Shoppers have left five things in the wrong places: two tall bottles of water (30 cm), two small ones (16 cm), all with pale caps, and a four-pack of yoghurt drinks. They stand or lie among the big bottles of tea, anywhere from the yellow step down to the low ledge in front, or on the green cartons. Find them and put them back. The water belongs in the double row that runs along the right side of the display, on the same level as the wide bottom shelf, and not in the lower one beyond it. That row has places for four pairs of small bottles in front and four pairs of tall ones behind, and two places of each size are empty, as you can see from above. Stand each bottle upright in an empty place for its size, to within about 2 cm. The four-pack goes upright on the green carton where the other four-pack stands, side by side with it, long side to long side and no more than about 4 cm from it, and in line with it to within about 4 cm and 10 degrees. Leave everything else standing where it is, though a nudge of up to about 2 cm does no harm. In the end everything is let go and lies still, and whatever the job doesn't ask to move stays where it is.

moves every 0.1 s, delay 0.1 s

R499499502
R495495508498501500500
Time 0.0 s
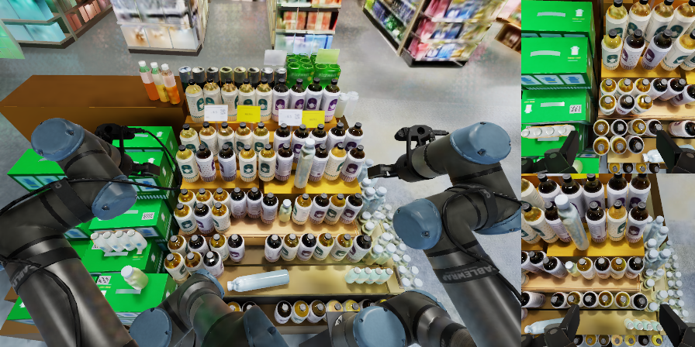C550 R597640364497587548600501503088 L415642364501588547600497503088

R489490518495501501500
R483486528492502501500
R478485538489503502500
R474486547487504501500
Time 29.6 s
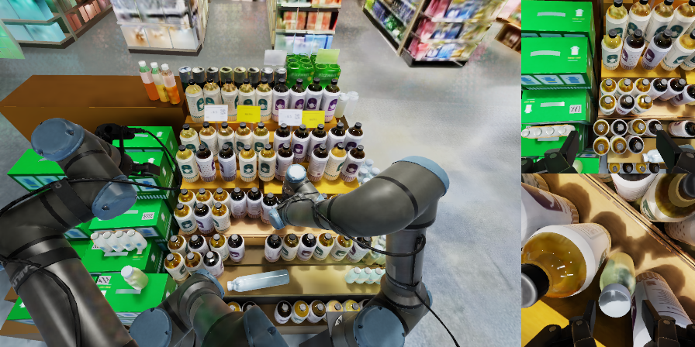C550 R539750410501598519423513437056 L415642364501588547600497503088

R500503500
R500503501
R500503501
R500503501
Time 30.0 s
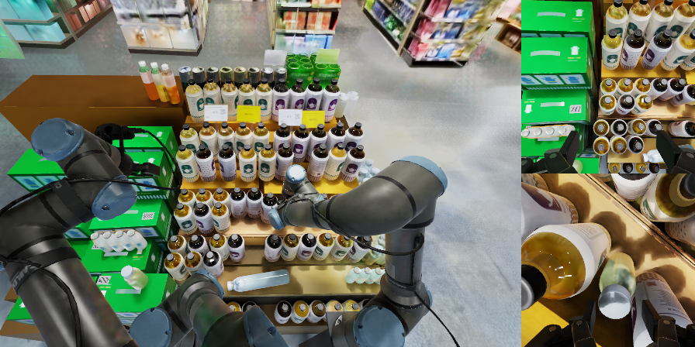C550 R539751410501598519423513437056 L415642364501588547600497503088

R500503500
R500503501
R501503501
R501503500
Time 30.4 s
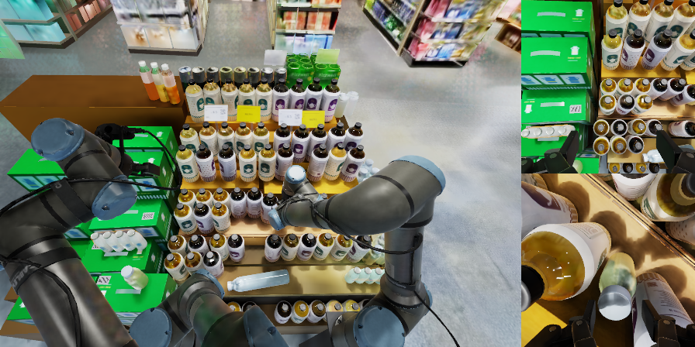C550 R539752410501598519423513437056 L415642364501588547600497503088

R500503500
R500503500
R500504500
R500503501
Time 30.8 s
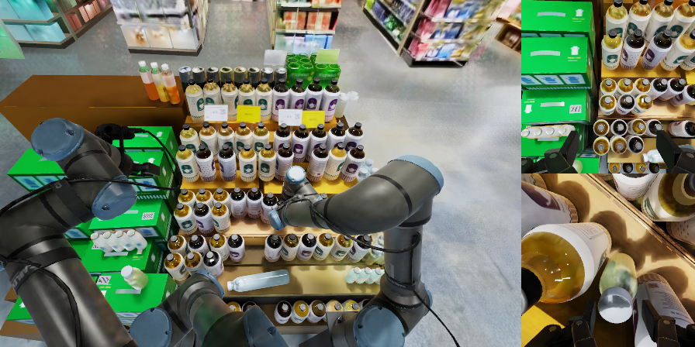C550 R539752410501598519423513437056 L415642364501588547600497503088

R500503501
R500503501
R500503500
R500503500
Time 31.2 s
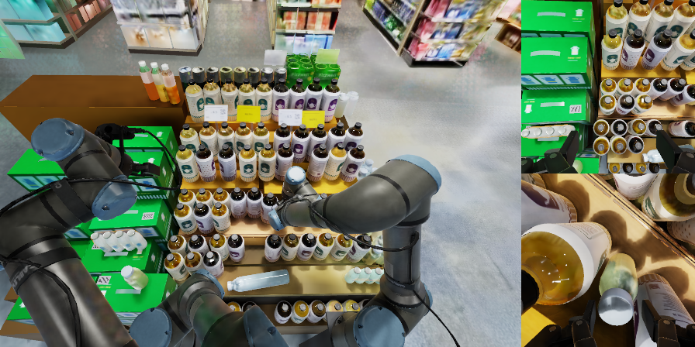C550 R539754411501598519423513437056 L415642364501588547600497503088

R500503501
R500503500
R500503501
R500503501
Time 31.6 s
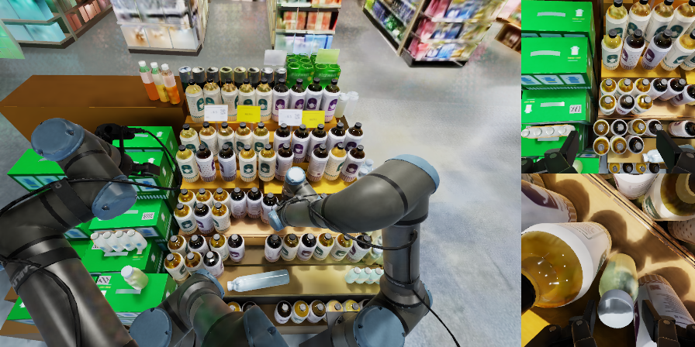C550 R539754411501598519423513437056 L415642364501588547600497503088

R500504500
R500503500
R500503500
R500503500
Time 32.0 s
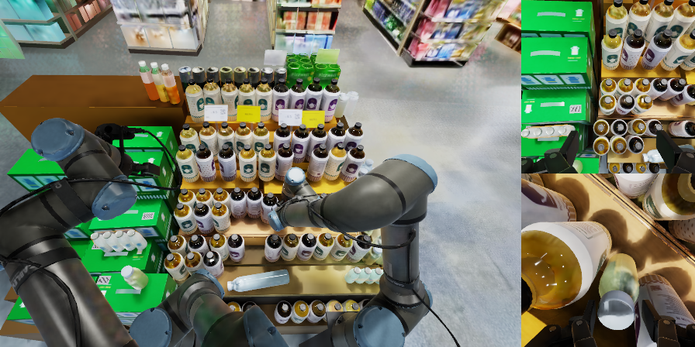C550 R539755411501598519423513437056 L415642364501588547600497503088

R500503501
R500503501
R500503501
R500503500
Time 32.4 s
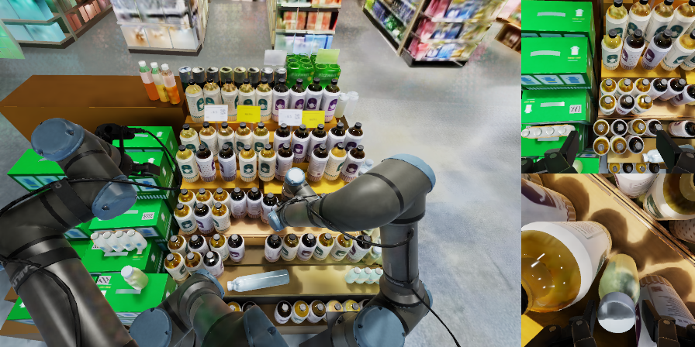C550 R539756411501598519423513437056 L415642364501588547600497503088

R500503500
R500503500
R500503500
R500503501
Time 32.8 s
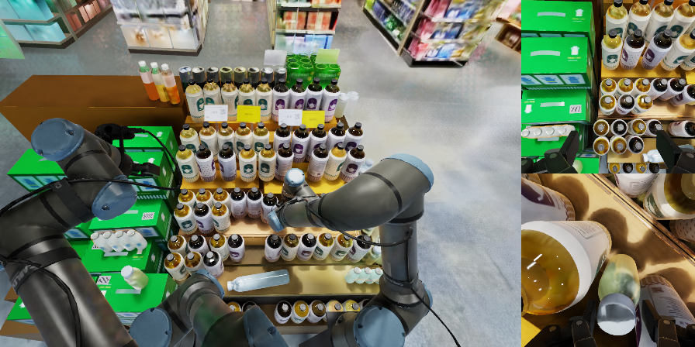C550 R539757411501598519423513437056 L415642364501588547600497503088

R500503501
R500503501
R500502500
R500502500
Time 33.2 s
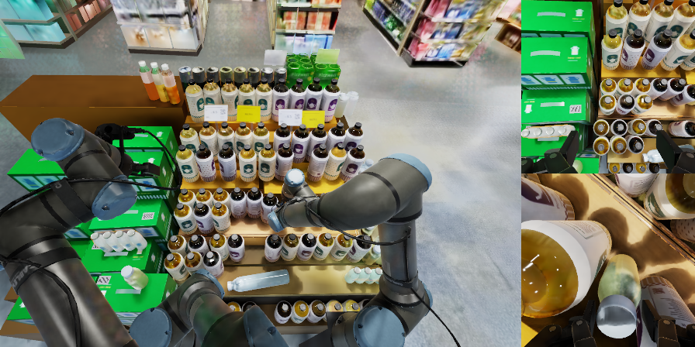C550 R539758412501598519423513437056 L415642364501588547600497503088

R500503500
R500503500
hold
hold
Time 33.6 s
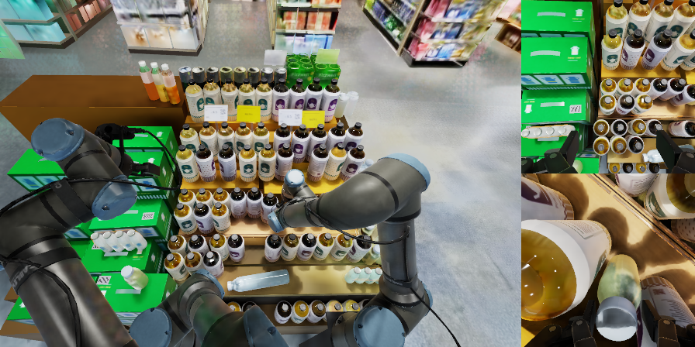C550 R539759412501598519423513437056 L415642364501588547600497503088

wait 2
R500500501500499500495
R501500501500499500495
R501500501500499500460
R500500500501500500460
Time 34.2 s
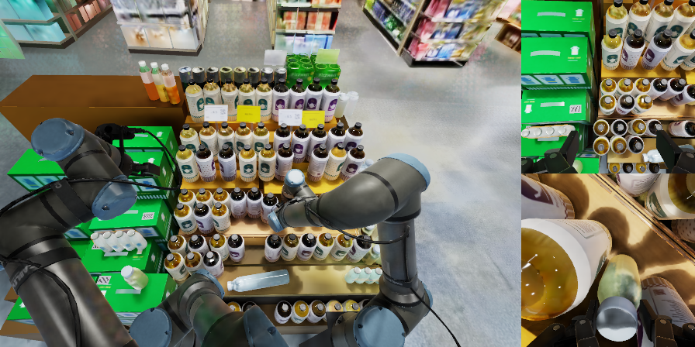C550 R539759412501598519424513437050 L415642364501588547600497503088

R500500500500500500460
R500500500500500500460
hold
hold
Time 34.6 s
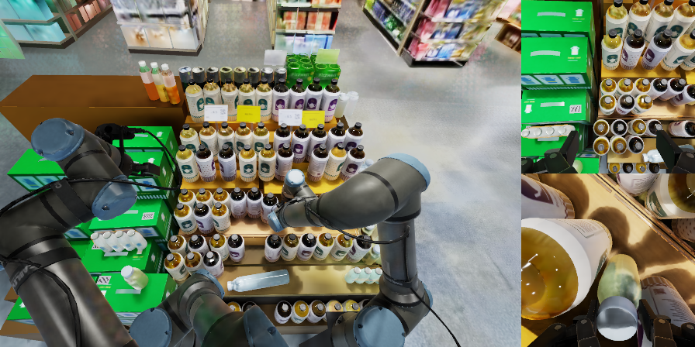C550 R539759412501598519424513437049 L415642364501588547600497503088

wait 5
R501498499
R501496499
R500489497
R499483497
R499463494501500500460
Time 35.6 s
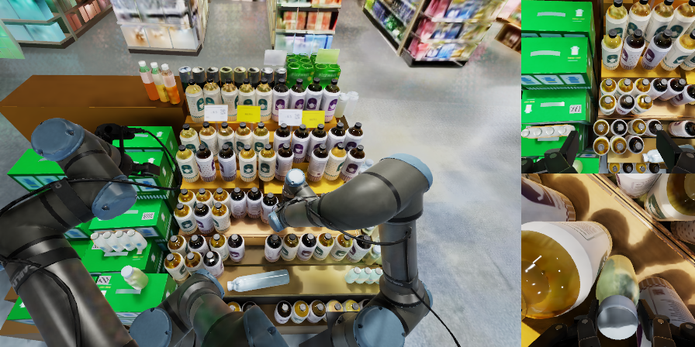C550 R539756411501598519424513437047 L415642364501588547600497503088

R499448492501500500460
R499443478501500500460
R500451466
R501458455
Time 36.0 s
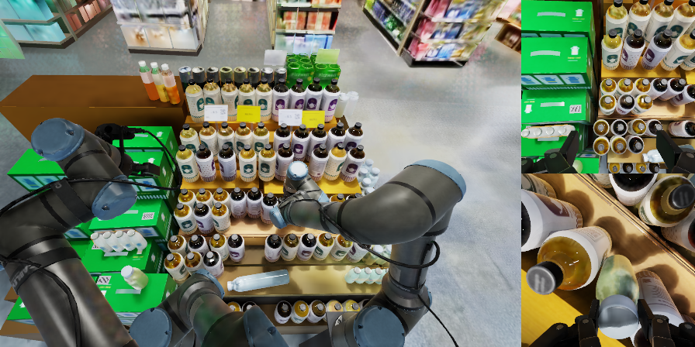C550 R539741406502598519424514437046 L415642364501588547600497503088

R501459454
R511459457
R520457463
R535458476
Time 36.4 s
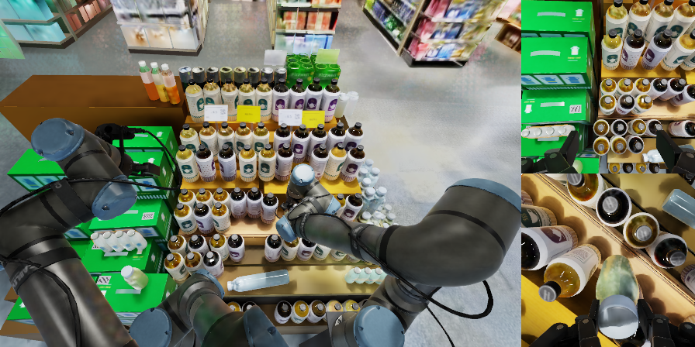C550 R543724388502598519424514437046 L415642364501588547600497503088

R543461486
R550463493
R550463494
R550463494
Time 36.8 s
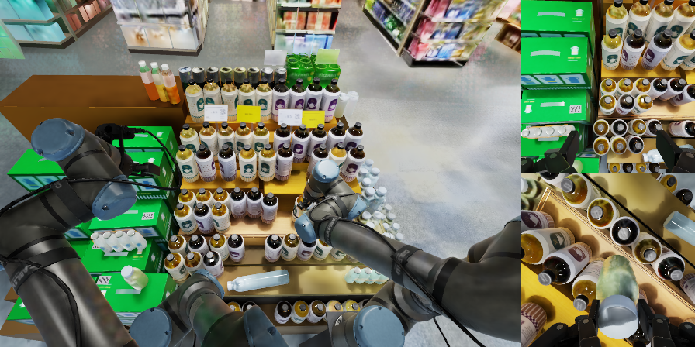C550 R557712383502598519424514437046 L415642364501588547600497503088

R550463494
R550463494
R550463495
R550463495
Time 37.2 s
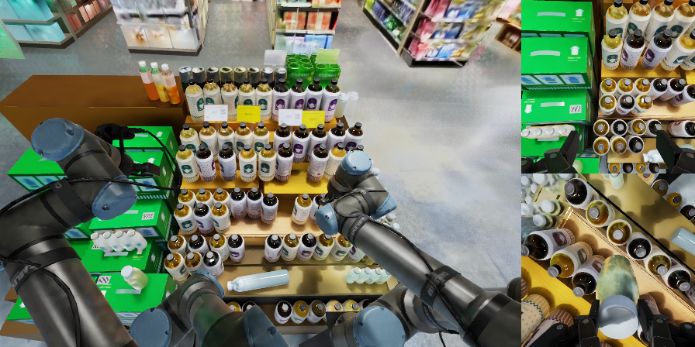C550 R578698380502598519424514437046 L415642364501588547600497503088

R550463495
R550462494
R550462494
R540469495
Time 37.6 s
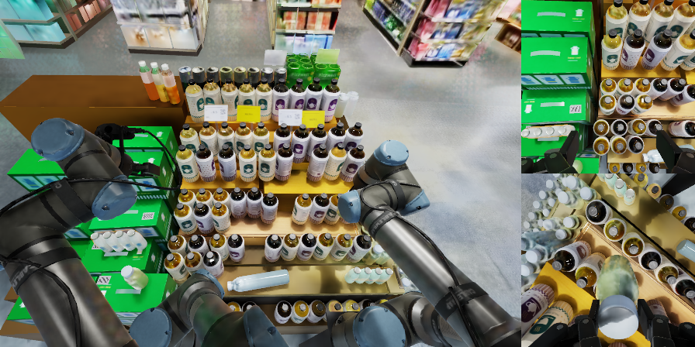C550 R596685377502598519424514437046 L415642364501588547600497503088

R530477497
R514488499
R506494500
R499498501
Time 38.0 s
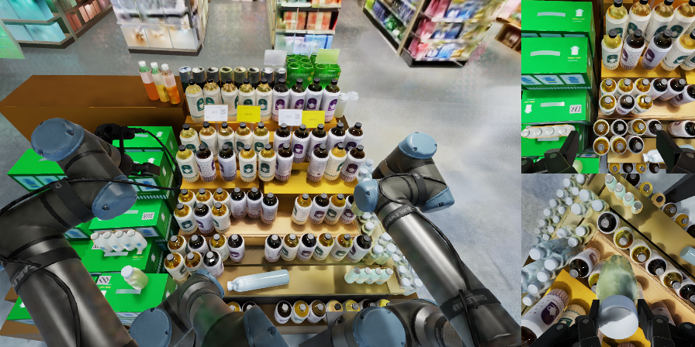C550 R604680376502598519424514437046 L415642364501588547600497503088

R499498501
R499498501
R499498501
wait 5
R503503503
R512511513499500500490
R527525526497500500490
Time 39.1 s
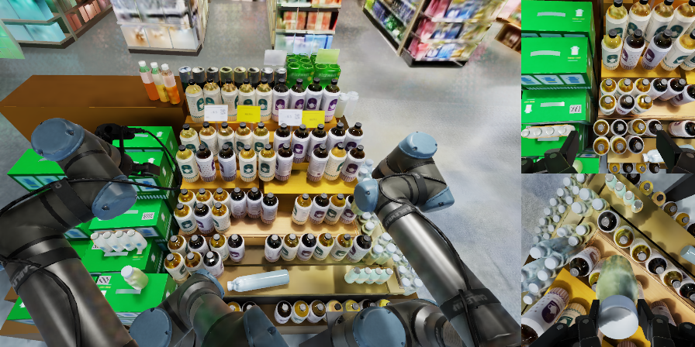C550 R605680378501598520424514437046 L415642364501588547600497503088

R544540538496500501490
R560554542496499501490
R573566540497499502490
R583576533497499502490
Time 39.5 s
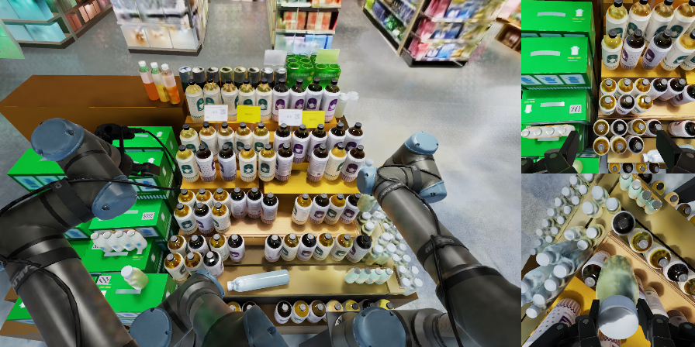C550 R625698392500599516424510435046 L415642364501588547600497503088

R588582522497500503490
R587582511498500503490
R578576500499500503490
R561562494
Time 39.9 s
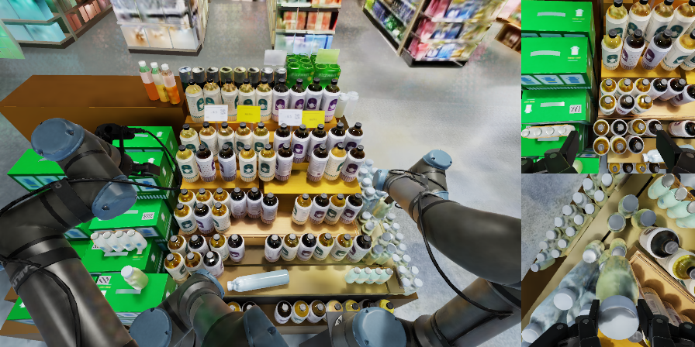C550 R656727397496599514424506435046 L415642364501588547600497503088

R539541493
R517519496
R505505499
hold
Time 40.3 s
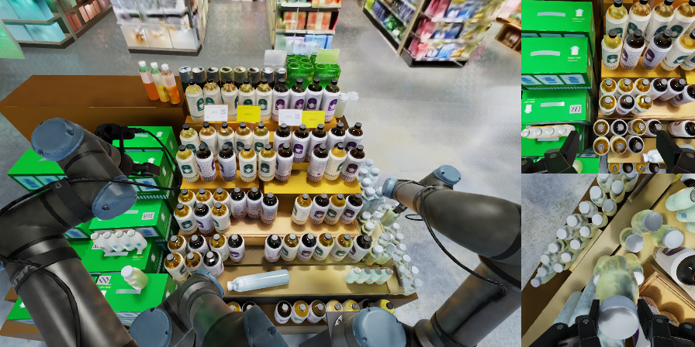C550 R665737395496599513424505435046 L415642364501588547600497503088

hold
R500501498
R500501498
R500501498
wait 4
R500503500500500501490
R500506501
R500511501501500502490
R500513502
R500514500
